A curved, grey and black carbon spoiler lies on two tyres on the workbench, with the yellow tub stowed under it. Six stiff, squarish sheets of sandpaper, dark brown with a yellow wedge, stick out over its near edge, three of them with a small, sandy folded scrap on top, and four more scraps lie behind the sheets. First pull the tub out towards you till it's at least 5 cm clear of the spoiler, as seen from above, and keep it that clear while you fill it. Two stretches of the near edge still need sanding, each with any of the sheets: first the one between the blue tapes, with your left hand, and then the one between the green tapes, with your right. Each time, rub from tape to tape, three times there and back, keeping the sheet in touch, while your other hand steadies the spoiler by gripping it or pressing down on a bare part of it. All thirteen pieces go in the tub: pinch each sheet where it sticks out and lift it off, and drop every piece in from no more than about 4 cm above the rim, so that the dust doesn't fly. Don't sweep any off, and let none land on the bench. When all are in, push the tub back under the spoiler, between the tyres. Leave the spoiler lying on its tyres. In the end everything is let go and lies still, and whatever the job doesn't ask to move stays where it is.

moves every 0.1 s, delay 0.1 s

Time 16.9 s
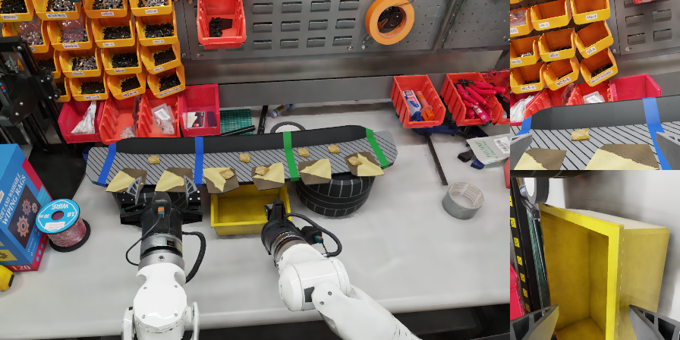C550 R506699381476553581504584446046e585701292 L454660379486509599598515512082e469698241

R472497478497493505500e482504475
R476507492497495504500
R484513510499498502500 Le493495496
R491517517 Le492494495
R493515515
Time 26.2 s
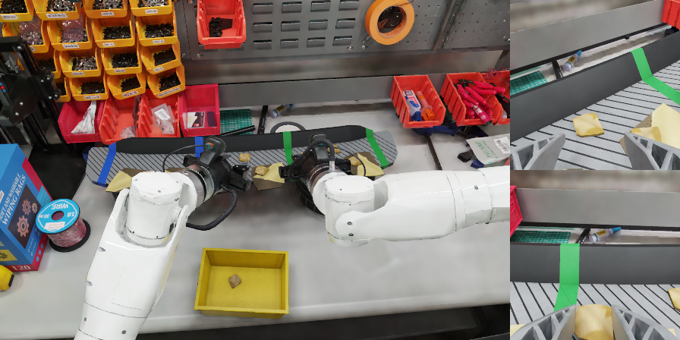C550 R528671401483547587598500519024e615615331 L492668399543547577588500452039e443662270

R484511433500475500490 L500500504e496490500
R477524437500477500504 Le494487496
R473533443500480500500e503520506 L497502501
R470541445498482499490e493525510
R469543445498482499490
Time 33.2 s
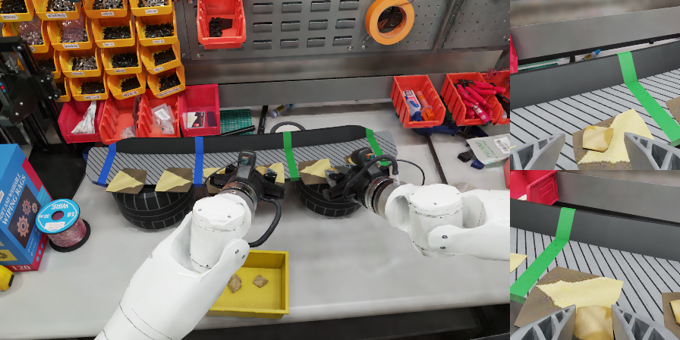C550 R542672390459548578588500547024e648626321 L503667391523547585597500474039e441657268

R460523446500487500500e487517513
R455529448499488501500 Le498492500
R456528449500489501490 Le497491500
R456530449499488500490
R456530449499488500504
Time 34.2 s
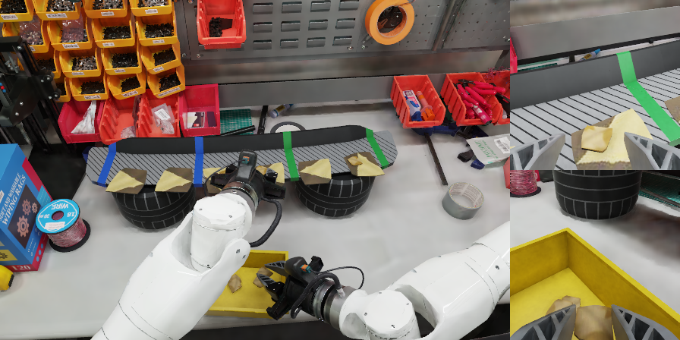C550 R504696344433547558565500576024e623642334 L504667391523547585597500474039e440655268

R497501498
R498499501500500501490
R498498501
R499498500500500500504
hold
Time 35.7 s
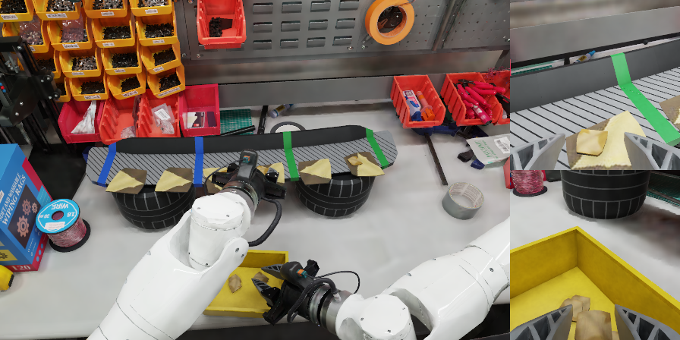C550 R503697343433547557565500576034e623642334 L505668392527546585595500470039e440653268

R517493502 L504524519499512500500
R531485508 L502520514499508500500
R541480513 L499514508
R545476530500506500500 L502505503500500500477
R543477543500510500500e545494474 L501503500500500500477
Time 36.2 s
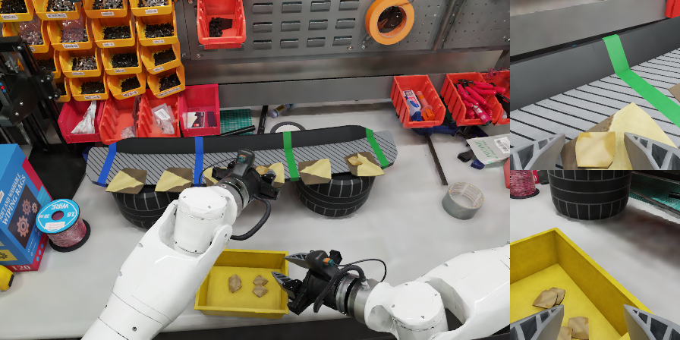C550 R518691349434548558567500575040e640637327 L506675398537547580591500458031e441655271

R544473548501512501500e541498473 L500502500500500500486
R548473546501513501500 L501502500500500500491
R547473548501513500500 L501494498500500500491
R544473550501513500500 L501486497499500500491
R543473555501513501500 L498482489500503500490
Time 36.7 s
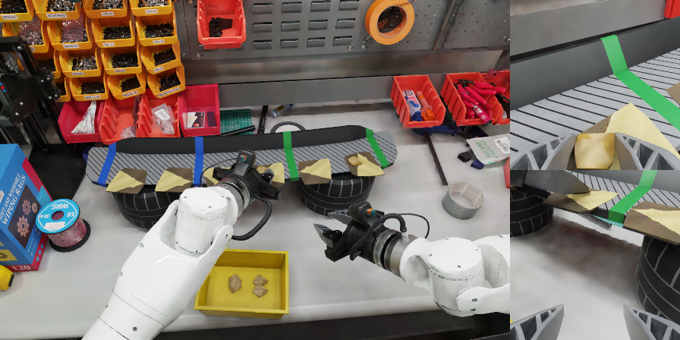C550 R541679372449548571581500559040e656635315 L506674397538548579591499458026e440653268

R542474555501513501500e513501486 L495481482501505500490e491483482
R541476554501513501500e508502491 L488494465501509501490e487477461
R539478550501512501500 L486503451501513501490
R529484536500509500500 L481523445499513501490
R519487524500506500500 L482533446499513501490
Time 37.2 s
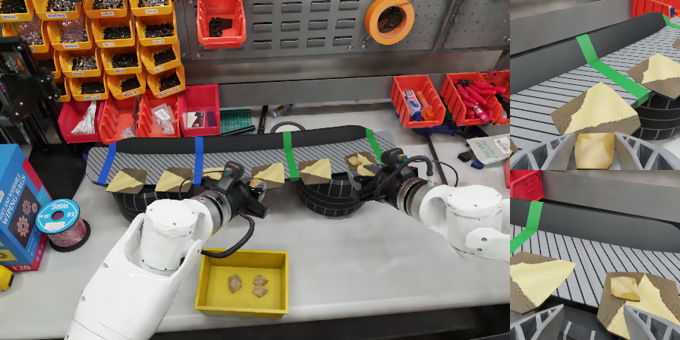C550 R559670394462548579590500543040e661634310 L502671382550546574583500444026e436645255

R508493511 L482544447498512501490
R502496504 L482546449498511500490
R499498500 L483545451498511500490
R499498500 L482543455498510501490
R500498500 L486531468499507501490
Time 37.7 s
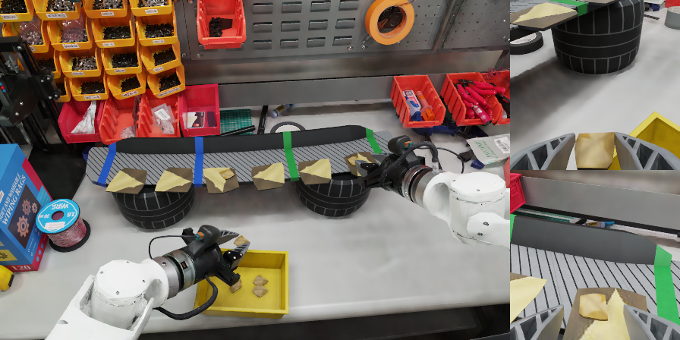C550 R562668398465548581592500539040e661633310 L493691354566546559567501425026e437632236

R500498500 L491521479499504500490
L496509491
L497504497
hold
hold
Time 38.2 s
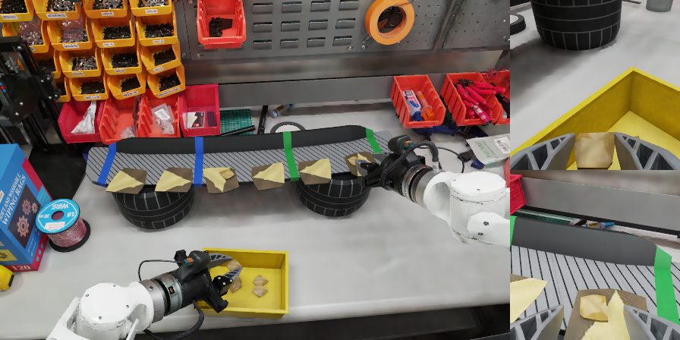C550 R562668398465548581592500539040e660633310 L491696349568547557564500423026e438630234

R497506506 L499500500500500500515
R495512512501499500500 L499500500500500500515
R493519516 L499492500500500500511
R493524518499499500500 L500483500
R495520512 L500476507500495500500
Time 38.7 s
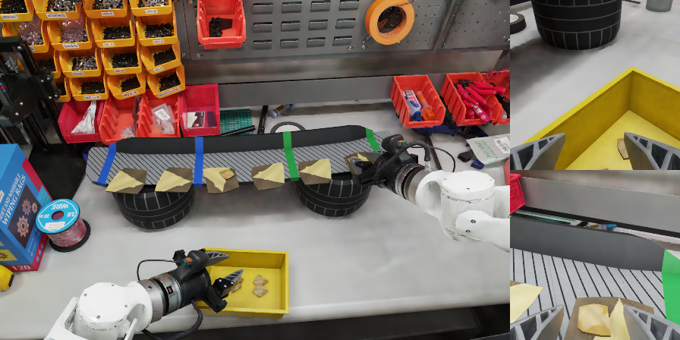C550 R559672403464546581591500541040e659634312 L491695349568547556564500423039e438629233

R500515506 L501475513501490500500
R499508501500500500476 L502476524501479501500
R499504500500500500476 L502477532500470501500
R500503500499500500486 L506474538500463500500
R500503500499500500493 L506471544501458500500
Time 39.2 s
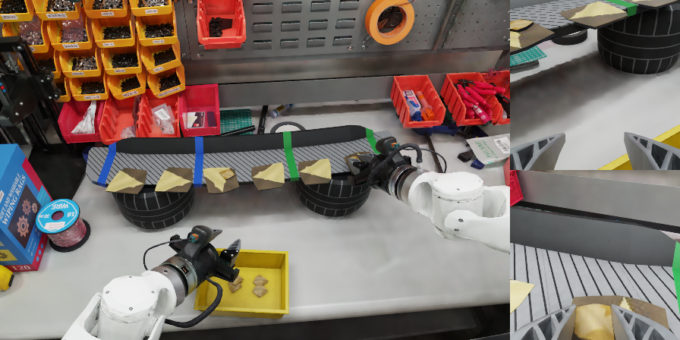C550 R559676406463546581591500541024e657635314 L488684361542548577588500453039e439628231

R500494499500500500493 L508468549501454500500
R500486497500500499493 L506465553500448500500e506593636
R496482488500498500490 L505465551499447501500e529591658
R493483481501496500490 L505465547498446501500e541533666
R485494464500492500504 L507470536497454501500e544478644
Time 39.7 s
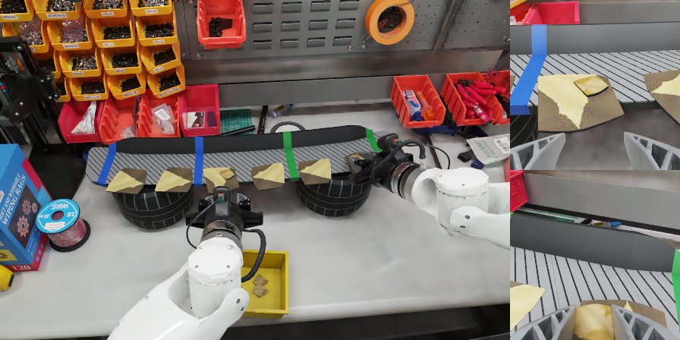C550 R558672402462547580590500543024e658634313 L486674381497545589600497505039e437643255

R479501451500489500500 L511475524495463504500e545436617
R467511447500488500490e502512498 L509479510496478508500e534432573
R459518451500489500490e492515510 L497483503498487508500e521447535
R452525453499490501504 L495489502501496505500
R451526456500491500500 L497499501
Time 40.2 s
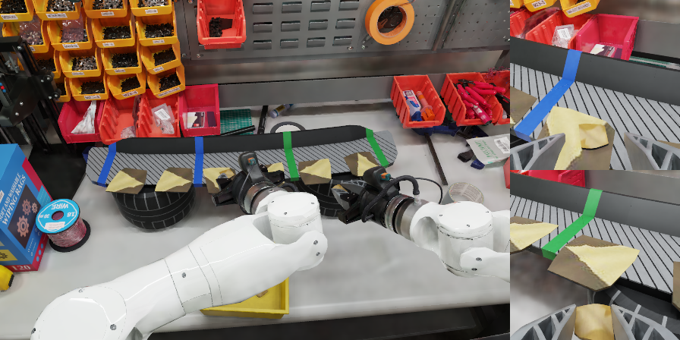C550 R543675381449547573582500557024e657637314 L489667389464547580591500541039e449631290

R451529456499491500500
R451529456499490500490 Le502485499
R452528456499491499490 Le502482499
R452528456499491499504e458528521 L500498500
R454526459499491500500e459530516
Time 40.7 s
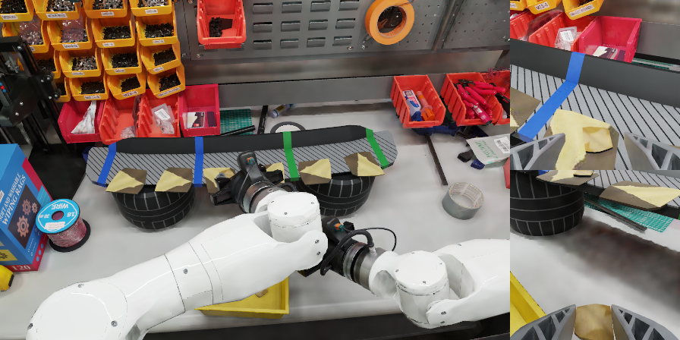C550 R516689358438546563571499571024e640645326 L488667389463547580591500542039e449627289

R458526462498493500490
R470519473499495500490 Le503482498
R480513482499496500504 Le503479498
R492507494 L498498500
R497503498500500500490
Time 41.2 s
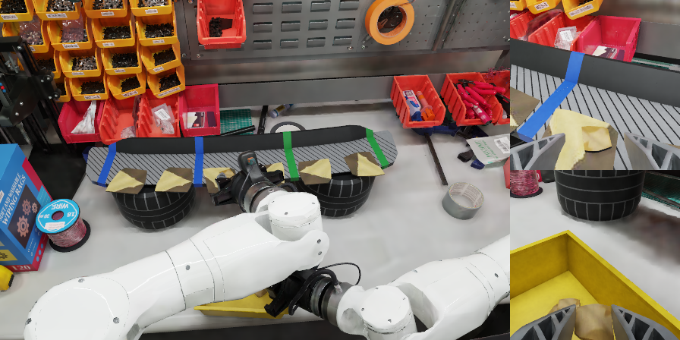C550 R503696346433547557565500576024e626653331 L489667389463547580591500542039e450623289

hold
R500500500500500500504
hold
R500501500500500500490
R500501500
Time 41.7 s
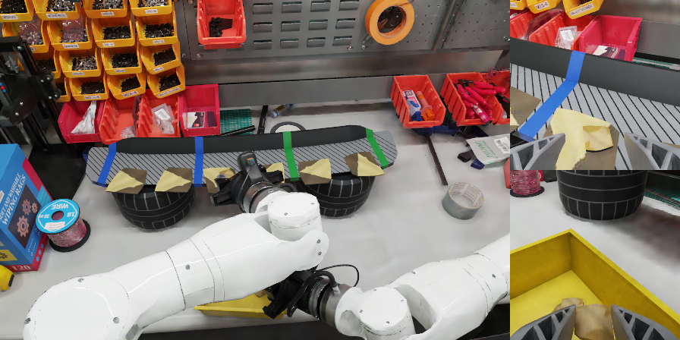C550 R503697346433547557565500576024e626654331 L488667389463547580591500542039e450623289

R500500501500500500504
hold
hold
R500500500500500500517 L498505506500503500500
R500500500500500500517 L496511512500505500500
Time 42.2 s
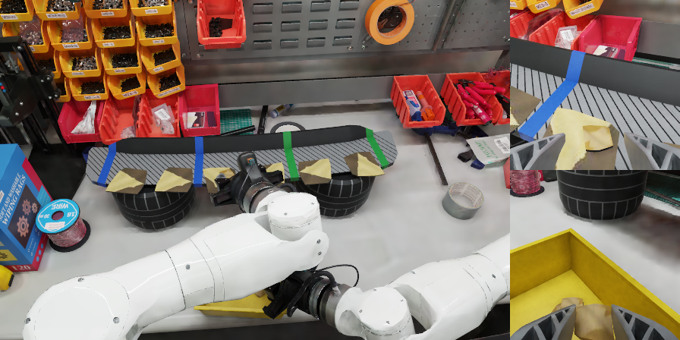C550 R503697346433547557564500576026e626653331 L489667389464547581591500541039e449623288

R508496501500500500512 L488519515499505500500
R516493501 L487523517499507500500
R530485502 L489519511499504500500
R540479503 L492514504
R531480510497504507479 L497506502500499500477
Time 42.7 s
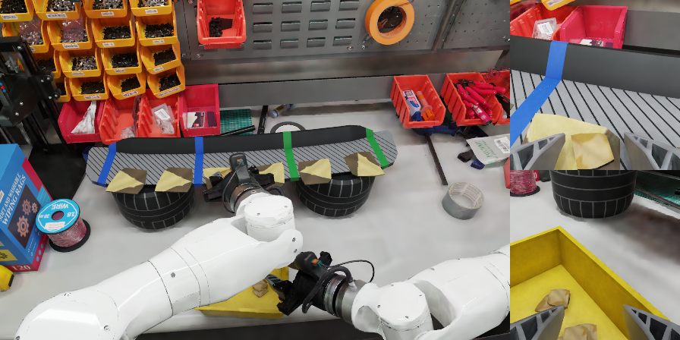C550 R514693347433548557565500576039e636652328 L486675396472547584595500532039e447626285

R516484513494507512479e528507482 L498503501500499500477
R506488517489512520487e518520484 L499502500500500500486
R501487520485516528500 L498502500500500501491e501494500
R499490525482519533500 L498494499500500501491e501492498
R498491529480521535500 L498486497499500500491
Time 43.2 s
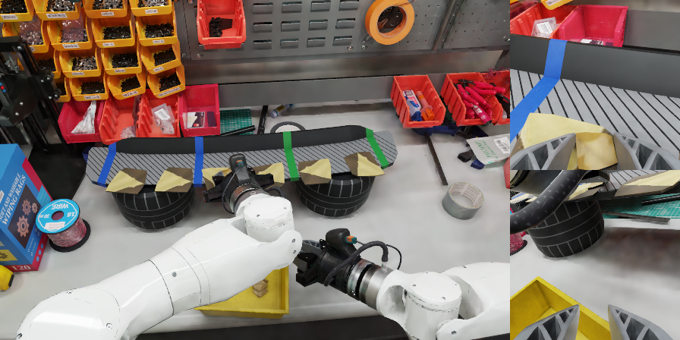C550 R517685355430534563572537559019e646657320 L486675396472547584595500532025e446626284

R497491530479521535500 L499482491500504500490
R495490530480520536500 L500481487501508500490
R495489530480520536500e475547489 L502491475501517500490
R496491530479521536500e467553484 L503497465501524500490
R497492526481519532500 L499512454500528499490
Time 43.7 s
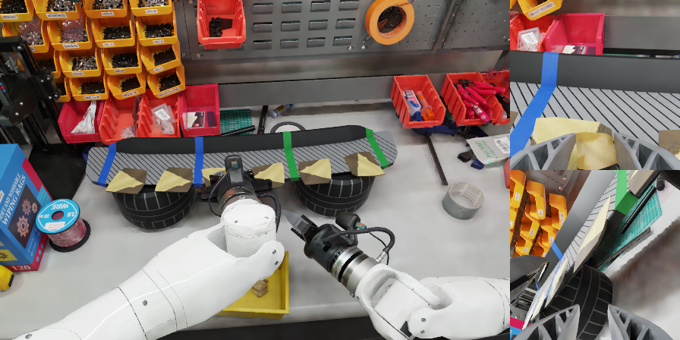C550 R516678371441516579542590513019e639674316 L487670389488547587599501513025e441627270

R497494522484516527500 L501518452500530499490
R498495516490510518500e471534480 L498530449499530499490
R498497510494506511500e477531477 L498535449499530499490
R501502505496504506500 L496542446498532499490e514513446
R500501501498501502500 L494545443498533500490e512503463
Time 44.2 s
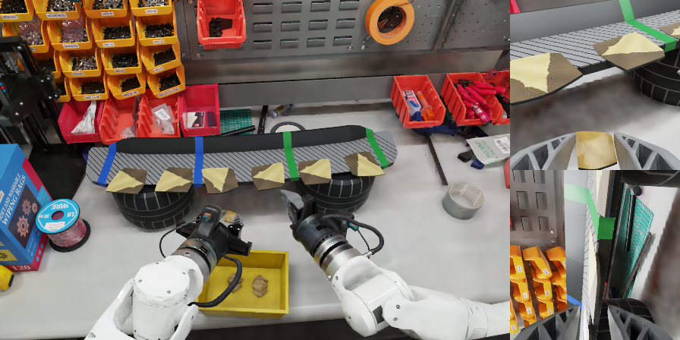C550 R515675379453514587508599489019e625692308 L489680366535546582592501460025e438642232

L492542445499531501490e507497480
Re491515483 L491539451498527501490
Re489519478 L492526470498516500490
R501503499 L495514485499509500490
L499507493500505500490
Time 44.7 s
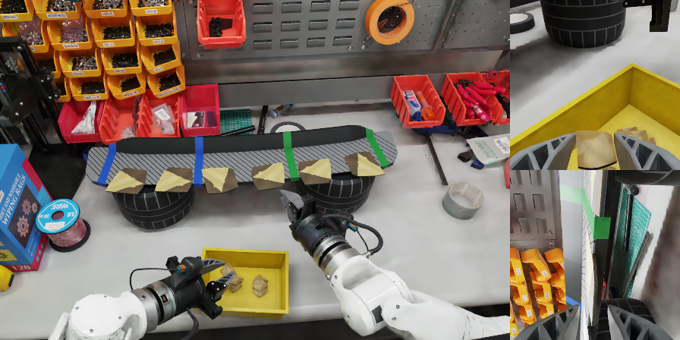C550 R515676380453514587507599487019e622696303 L488695345566547558566500425025e440641224

Re495506492 L499503498
Re495507491
hold
hold
hold
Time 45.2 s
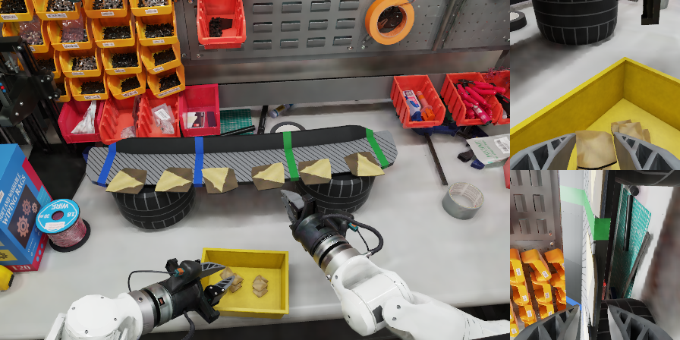C550 R515675380453514587507599487019e621697302 L488696344568547556564500423025e440641225

hold
hold
hold
hold
R497501505504500502500 L500500500500500500516
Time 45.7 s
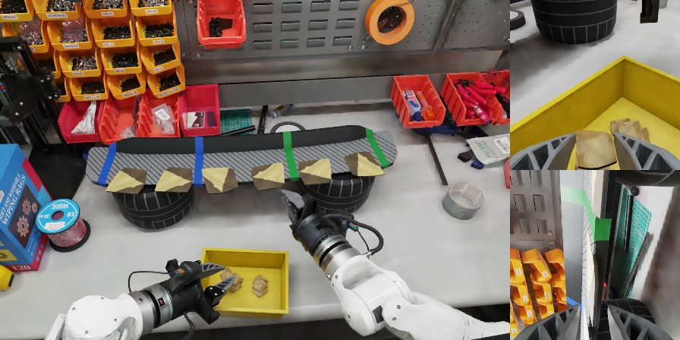C550 R515675380453514587507599488019e620699300 L488696344568547556564500423025e440641225

R494502511507500504500 L500500500500500500516
R492509518506501503500e489512483 L491496500500500500512
R490508522506501503500e483511486 L483492499
R491507521502501502500 L465484500501499501500
R493507519 L452478499
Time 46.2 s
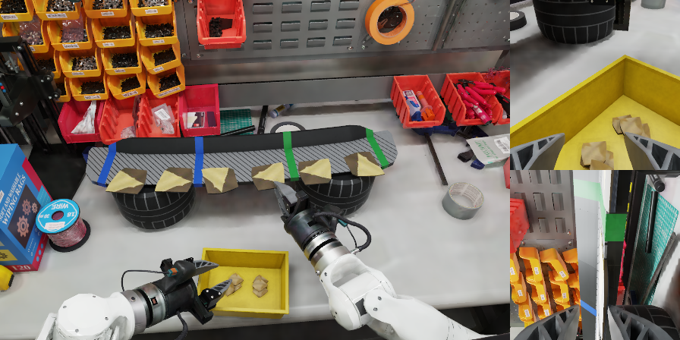C550 R510677387453502588501600498019e617701297 L482694343569547555562500422039e440642224

R496500511500500500482 L451480508507497509478
R499499505501500500482 L458484516513496516478
R500500502500500500493 L462484525521496525487
L458483532526496532500
R501495494e498503495 L458481535529496535500e504495491
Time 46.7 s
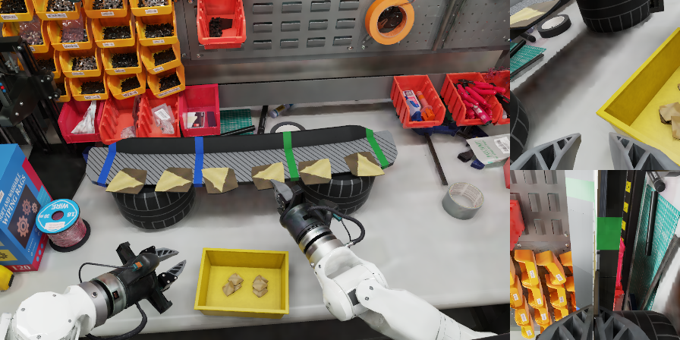C550 R509676390453502588501600498001e615701297 L461687350551551569561535429019e441642222

R501489487e498503494 L456481536530496536500e502493494
R497486474497496499500 L457485532528496536500
R494486465495492497500 L457486532528495535500
R489489450491486493500 L465490528524496530500
R486494439487482490500 L471495523519497525500
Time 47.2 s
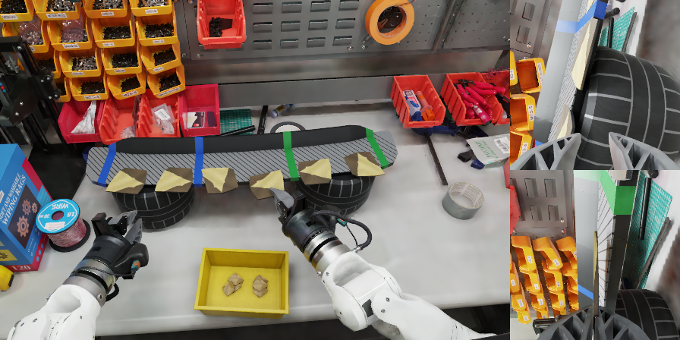C550 R508673379447511584506599491001e615701298 L438676369516527595520593470019e441641222

R485507436485483487500e492495511 L478498515512498517500
R485519439484485484500e481495513 L486501509507498510500
R485524444484486484500 L492501504503499504500
R486522448486487485500 L498502501
R490525464490491489500
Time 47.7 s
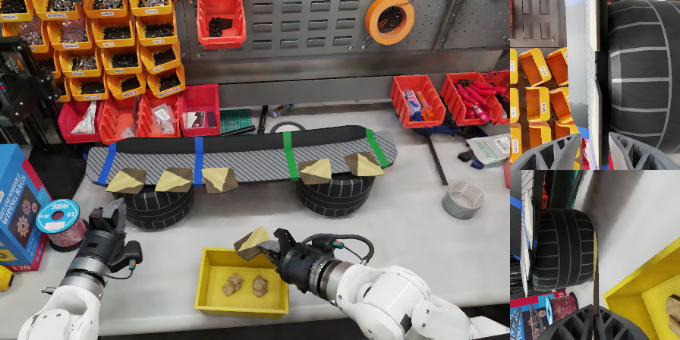C550 R501682348435549558537587468001e611698304 L430675375509514599499599486019e439640228

R493527477494494493500
R498529490496497496500e510499501
R499527496e516500499
R501516502
R501508499
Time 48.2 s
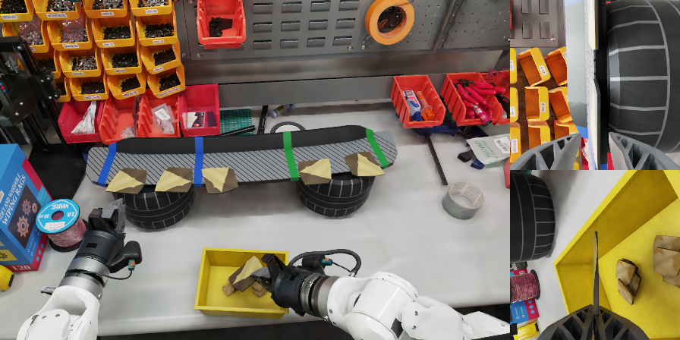C550 R498694340435558549546581464001e611697306 L430675375509514599499599486019e439640228

hold
hold
hold
hold
R500501499500500500526 L501502506504500500500
R499500499500500500526 L501503512508500500500
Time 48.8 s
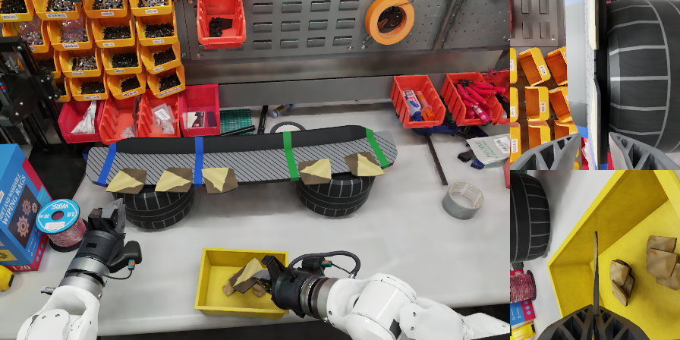C550 R498695340435559549547581464004e611697305 L430674376509512599499599488019e438640229

R500500500500500500519 L502509518507500500500
Re505492511 L501509522506499499500
R501491500e503487517 L501506521504500499500
R503482500 L501506518
R507472500502501501492 L498503510500499501481
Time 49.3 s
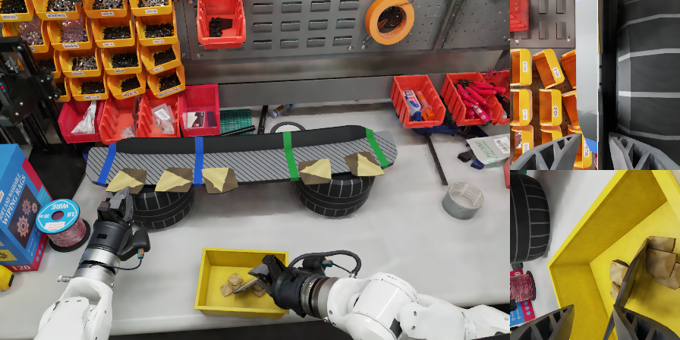C550 R499693340436559549547580464026e614694309 L431676386510501600500600499019e436640241

R512465503502502502492 L499501503500499501481
R526473515504505504495e525483514 L499501499500500500493
R538483526506508506500e546488502
R548493538508510506500 L500496493
R550495541508510507500 L501490487
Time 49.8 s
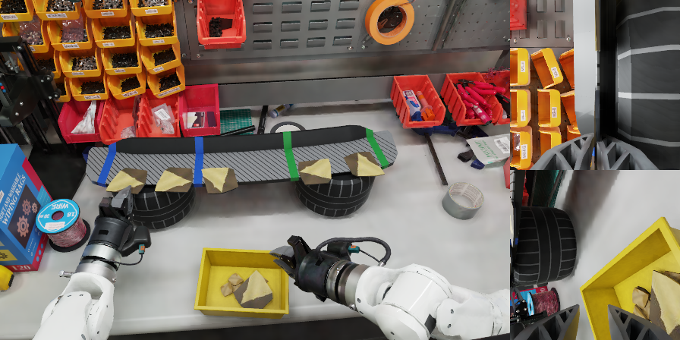C550 R511682347437551558539586467019e623689311 L431676387509501600500600499000e436639242

R552499545508511506500 L509487480498504501500
R552499548508512506500 L519484478497509501500
R555499545507512507500 L532485472495515502500
R559499543507512507500 L543488467493521502500
R563498537507512506500 L550492463491524504500
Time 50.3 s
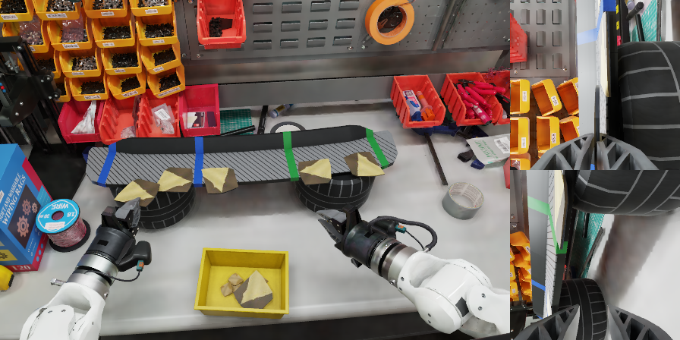C550 R537679370444533576522595476019e647688294 L442673375526510596497599490000e438640230

R565496532507512506500 L551495462490524506500
R560495528507511506500e524491458 L553505463489523509500e503492491
R555495526507511505500e514496463 L553513465488521511500e501489496
R540499520504509504500 L554522464487521513500
R526500514502505503500 L554520465487521512500
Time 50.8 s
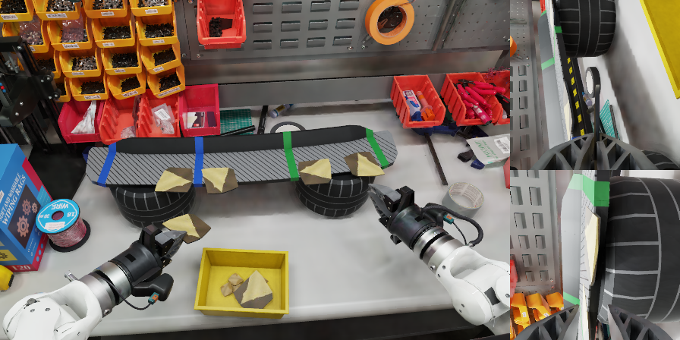C550 R564675384456516589508599486019e660684276 L468677356558535573476593474000e440638224

R512500507 L551518468488520511500
R506500504 L549516471489519510500
L534520479493513507500
L522524487496508505500
L510526493498504502500
